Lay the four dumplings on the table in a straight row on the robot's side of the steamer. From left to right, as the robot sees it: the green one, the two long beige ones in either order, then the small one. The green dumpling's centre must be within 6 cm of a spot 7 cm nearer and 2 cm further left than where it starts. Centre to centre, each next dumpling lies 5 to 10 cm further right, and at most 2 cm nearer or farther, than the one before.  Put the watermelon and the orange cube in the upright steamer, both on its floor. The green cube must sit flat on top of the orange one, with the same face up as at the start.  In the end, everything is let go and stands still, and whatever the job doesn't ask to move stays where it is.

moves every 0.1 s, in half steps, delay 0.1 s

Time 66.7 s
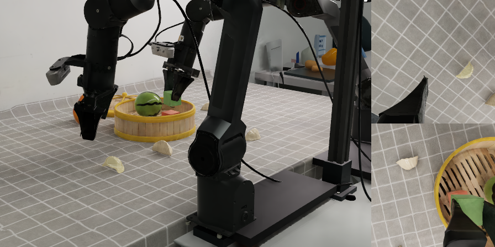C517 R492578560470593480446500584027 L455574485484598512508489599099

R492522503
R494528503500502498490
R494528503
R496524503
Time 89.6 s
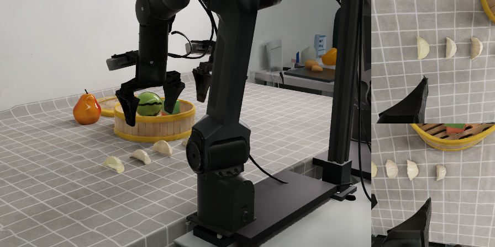C517 R520574539480598498570516569098 L482574503493598518573493568099

hold
hold
hold
hold
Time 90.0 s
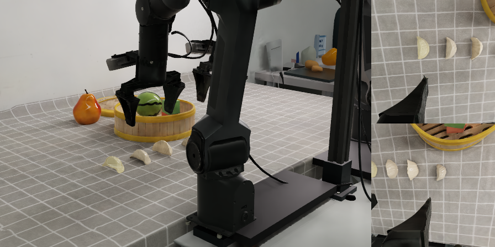C517 R520573539480598498570516569098 L482574503493598518573493568099

hold
hold
hold
hold
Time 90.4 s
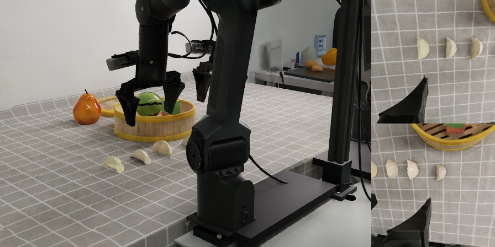C517 R520573539480598498570516569098 L482574503493598518573493568099

hold
hold
hold
hold
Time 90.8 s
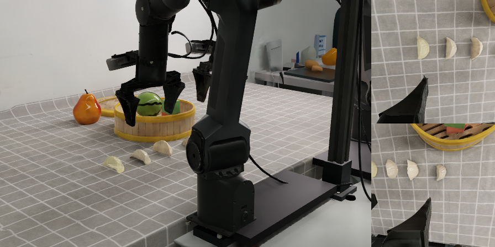C517 R520573539480598498570516569098 L482574503493598518573493568099

done
